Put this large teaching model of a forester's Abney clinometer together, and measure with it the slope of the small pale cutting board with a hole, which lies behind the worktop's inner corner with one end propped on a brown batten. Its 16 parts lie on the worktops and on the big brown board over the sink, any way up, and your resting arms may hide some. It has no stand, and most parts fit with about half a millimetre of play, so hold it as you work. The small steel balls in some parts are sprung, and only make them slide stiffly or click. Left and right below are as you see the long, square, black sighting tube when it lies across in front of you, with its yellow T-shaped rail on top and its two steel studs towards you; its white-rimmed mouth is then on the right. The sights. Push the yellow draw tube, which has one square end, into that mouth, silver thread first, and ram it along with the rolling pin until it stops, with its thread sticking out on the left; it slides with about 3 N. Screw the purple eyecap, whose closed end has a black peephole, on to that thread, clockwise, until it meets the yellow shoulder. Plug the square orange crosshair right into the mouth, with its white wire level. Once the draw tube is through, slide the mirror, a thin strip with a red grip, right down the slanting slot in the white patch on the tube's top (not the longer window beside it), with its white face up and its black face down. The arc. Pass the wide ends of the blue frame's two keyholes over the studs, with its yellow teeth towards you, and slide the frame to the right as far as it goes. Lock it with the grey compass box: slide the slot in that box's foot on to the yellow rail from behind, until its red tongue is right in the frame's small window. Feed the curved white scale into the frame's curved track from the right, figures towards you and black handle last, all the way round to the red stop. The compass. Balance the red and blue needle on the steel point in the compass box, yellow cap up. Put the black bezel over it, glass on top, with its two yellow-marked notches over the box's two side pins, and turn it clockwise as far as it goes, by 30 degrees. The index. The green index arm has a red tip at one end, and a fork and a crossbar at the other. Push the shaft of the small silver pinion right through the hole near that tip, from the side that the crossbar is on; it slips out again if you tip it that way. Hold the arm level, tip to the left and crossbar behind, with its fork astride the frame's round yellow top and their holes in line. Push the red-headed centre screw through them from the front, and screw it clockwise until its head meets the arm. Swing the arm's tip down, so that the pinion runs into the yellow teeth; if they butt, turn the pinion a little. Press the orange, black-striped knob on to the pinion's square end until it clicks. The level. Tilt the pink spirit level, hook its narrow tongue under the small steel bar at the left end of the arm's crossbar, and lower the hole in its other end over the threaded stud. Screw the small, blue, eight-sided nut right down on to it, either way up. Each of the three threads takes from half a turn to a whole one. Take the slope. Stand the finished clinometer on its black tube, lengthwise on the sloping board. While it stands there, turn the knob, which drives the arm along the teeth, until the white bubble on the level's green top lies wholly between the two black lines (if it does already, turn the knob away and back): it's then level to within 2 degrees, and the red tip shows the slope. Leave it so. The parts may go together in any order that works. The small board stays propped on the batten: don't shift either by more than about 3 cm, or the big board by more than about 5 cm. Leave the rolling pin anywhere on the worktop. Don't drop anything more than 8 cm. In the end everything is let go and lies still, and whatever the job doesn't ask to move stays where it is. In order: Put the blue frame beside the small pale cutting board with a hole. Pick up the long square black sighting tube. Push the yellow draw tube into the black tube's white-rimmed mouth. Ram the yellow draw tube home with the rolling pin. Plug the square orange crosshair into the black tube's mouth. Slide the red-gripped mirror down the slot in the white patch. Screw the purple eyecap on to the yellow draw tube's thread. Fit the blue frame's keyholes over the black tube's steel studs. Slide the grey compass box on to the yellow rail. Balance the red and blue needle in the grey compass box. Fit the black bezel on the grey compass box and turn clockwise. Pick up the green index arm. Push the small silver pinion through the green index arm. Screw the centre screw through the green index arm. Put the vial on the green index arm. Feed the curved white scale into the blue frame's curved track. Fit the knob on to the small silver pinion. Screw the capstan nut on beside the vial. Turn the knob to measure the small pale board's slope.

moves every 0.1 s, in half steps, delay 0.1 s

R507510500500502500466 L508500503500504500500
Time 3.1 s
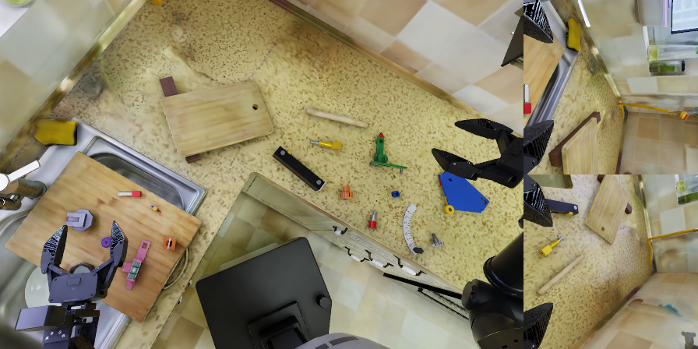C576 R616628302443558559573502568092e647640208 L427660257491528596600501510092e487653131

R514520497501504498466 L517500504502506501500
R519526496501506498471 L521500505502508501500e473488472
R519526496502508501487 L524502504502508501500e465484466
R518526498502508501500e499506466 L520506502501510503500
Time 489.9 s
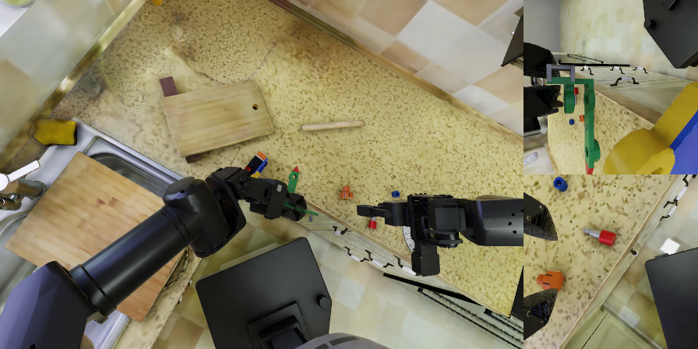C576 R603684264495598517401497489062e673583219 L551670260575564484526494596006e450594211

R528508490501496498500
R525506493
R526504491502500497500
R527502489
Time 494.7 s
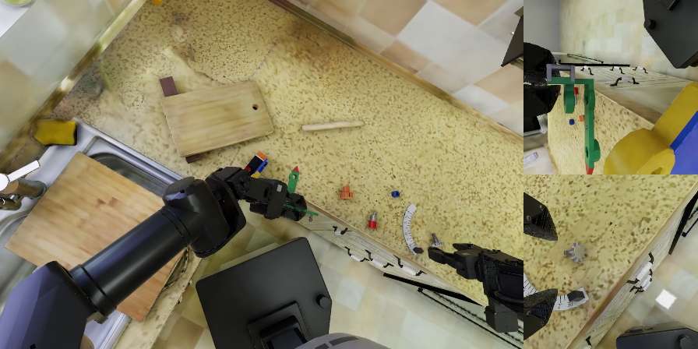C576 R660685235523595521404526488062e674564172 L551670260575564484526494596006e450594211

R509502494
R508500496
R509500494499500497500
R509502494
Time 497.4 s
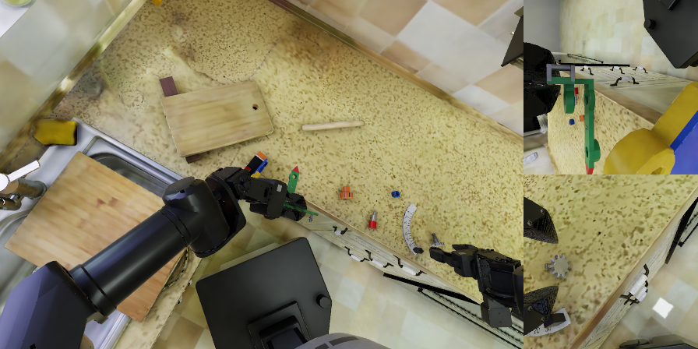C576 R668693235527594519405530488055e675568176 L551670260575564484526494596006e450594211

R501508506
R499506504
R499506504501500498500
R498508503
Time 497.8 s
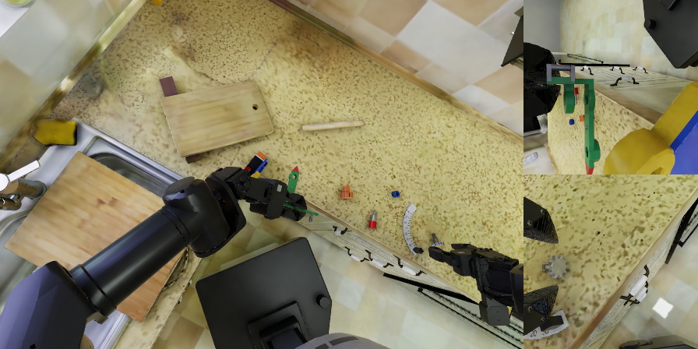C576 R668694235527594519405530489055e676568177 L551670260575564484526494596006e450594211

R498508503
R501506503
R502506504
R499508504
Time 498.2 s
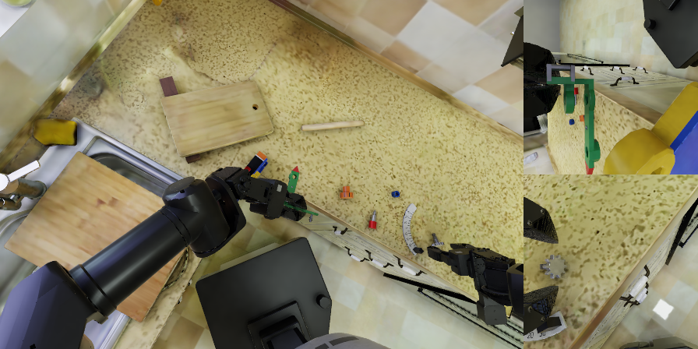C576 R669696235528594520405530489055e676569178 L551670260575564484526494596006e450594211

R499508504
R499508504
R499508504
R499508504
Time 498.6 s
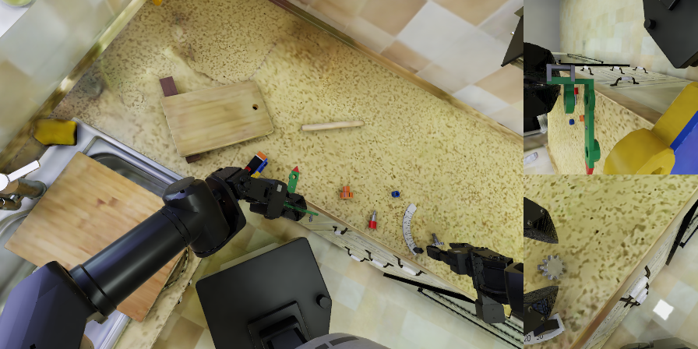C576 R669697235528594520405530489055e676570179 L551670260575564484526494596006e450594211

R499506504
R498504503500498500460
R498502503500498500460
R496500502500500500460
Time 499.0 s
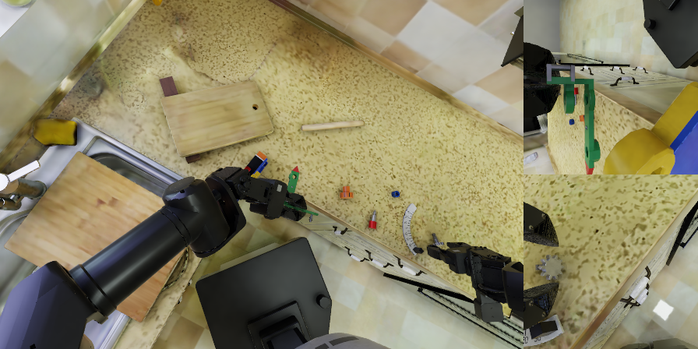C576 R669698236528594520406531488040e676571180 L551670260575564484526494596006e450594211

R497498501500500500468
R496498502500500500468
R498500503500500500468
R499500502
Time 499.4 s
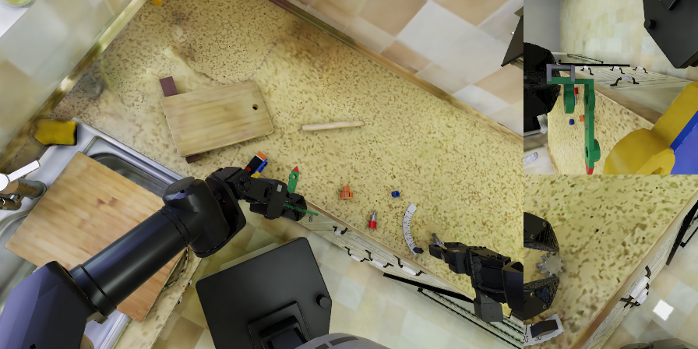C576 R669698236528594520406531488033e676571180 L551670260575564484526494596006e450594211

hold
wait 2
R500488500
R500476500
R502468501
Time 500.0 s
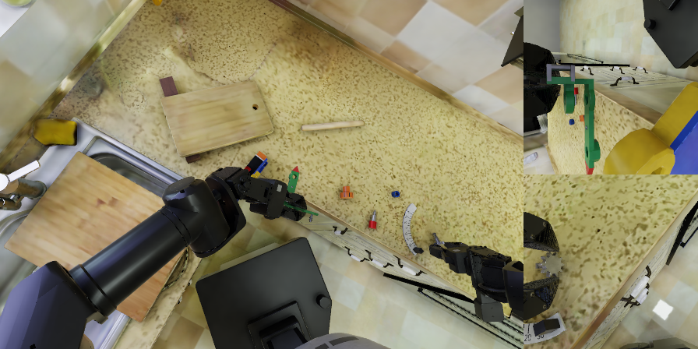C576 R669697236528594519406531488033e676570179 L551670260575564484526494596006e450594211

R501470498
R497470501499500502490
R493472500
R491472503501502503490 L498500499
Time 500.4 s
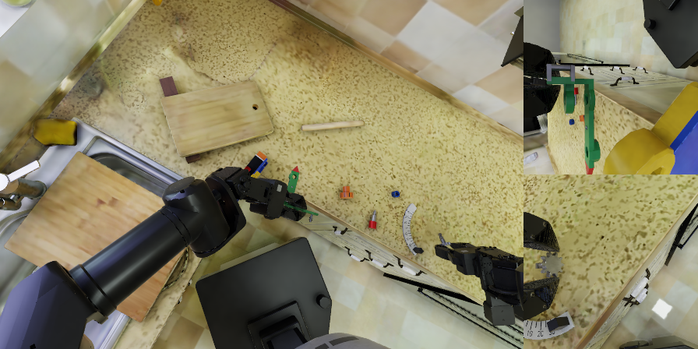C576 R668691236527594519405530488033e675567176 L551670260575564484526494596006e450594211

R490472500
R492470502499502502490 L499500497
R491472503 L499500497501502498495
R485478504499504504490 L499500497
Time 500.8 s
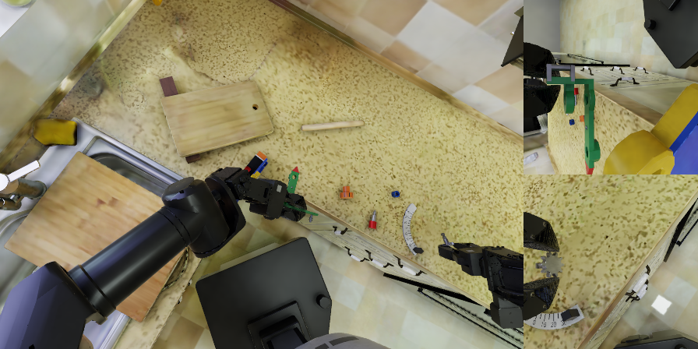C576 R666684237526595518405528490033e674565175 L551669260575564484526494596006e450594210

R476486503498504506490 L498502496
R474488502497504505490 L496502495501502498495
R473490503497504505490 L497500493504502498495
R472490505498504506490 L497502493
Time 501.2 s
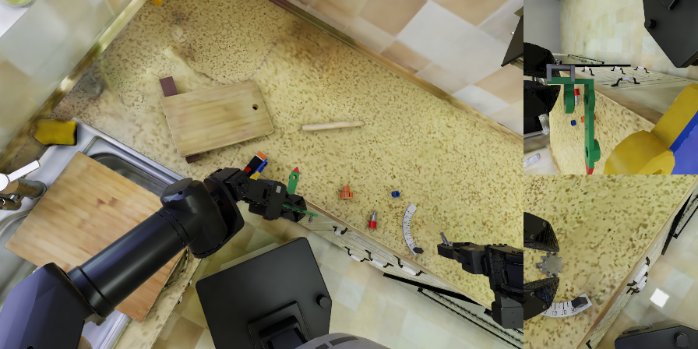C576 R661682237523596516403524492033e674564175 L550670259576563484527493596006e449595210

R472490505498504506490 L499500494501502498495
R473490503497504505490e502492518 L499500494
R472494505497504505490e502494521 L499500494502502497495
R472498505497504505490 L497500493
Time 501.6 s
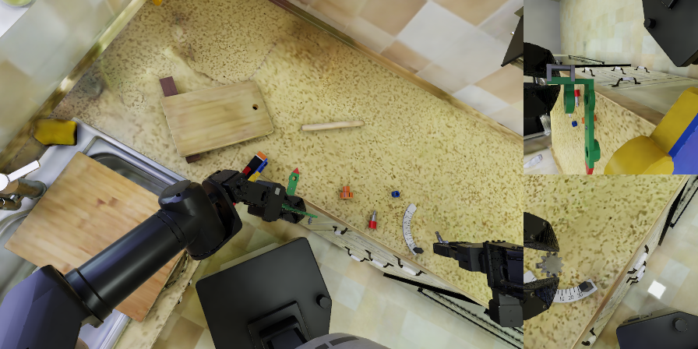C576 R655680238519597512402520496033e675564178 L550669258576563484528491596006e448595209

R471498504497504505490 L497502493501502498495
R472498505497506505490 L499500494
R472498505497506505490 L499500494501502498495
R472498505497504505490 L497500493504502498495
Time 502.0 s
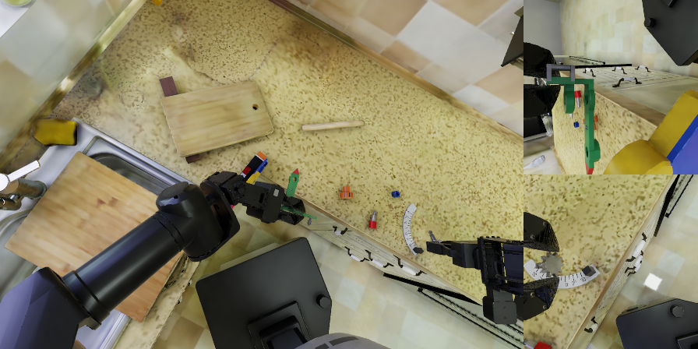C576 R649680238516598510401516498033e676564182 L550669258577562484528490595006e448595209

R472498505498504506490 L498502492
R477498506498504506490 L500502493501502498495
R475498505497504505490 L500500493
R474496506497506505490 L497500493501504498495
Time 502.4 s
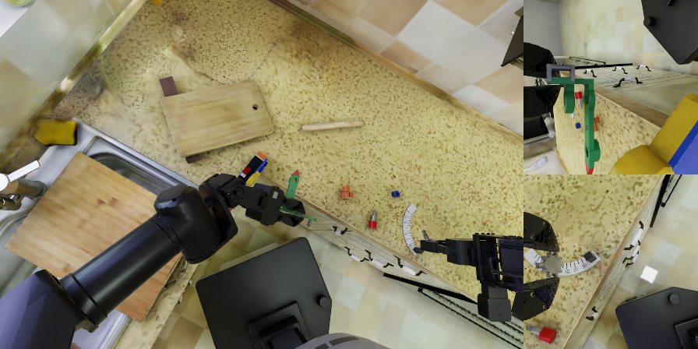C576 R644679239512599507401512501033e676565184 L549669257577561484529488595006e447596208

R471496507497506505490 L497500493
R472498505497506505490 L498502496502502497495
R471498507495504507490 L496502495
R472498505495504507490 L496502495
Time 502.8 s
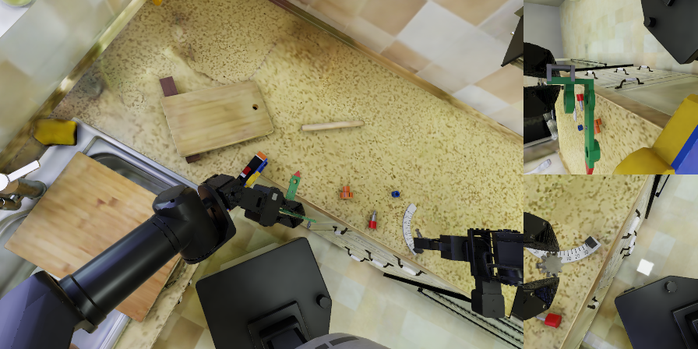C576 R638679240508600504400508505033e677567188 L549669256578561483531487594006e447596207

R473498508497506505490 L499500494503502499495
R475498505498506503490 L500500493
R475496505497504505490 L499498494502502497495
R472496505497504505490 L498498496
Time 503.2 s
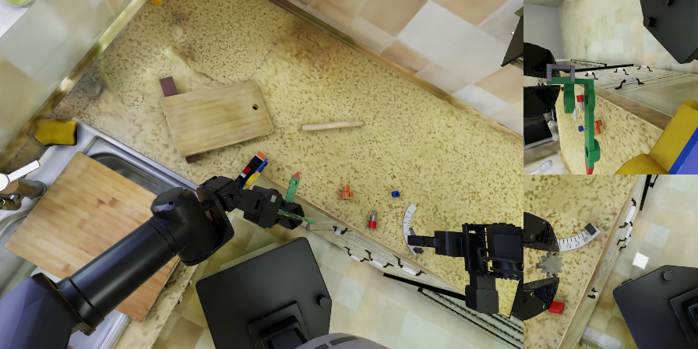C576 R632678240504600500400504509033e677568192 L549669255578560484531485594006e446596207

R473496508497504505490 L498500496501502498495
R471496507497504505490 L498500496
R470496508497506505490 L497500493504502498495
R470496508497506505490 L497500493
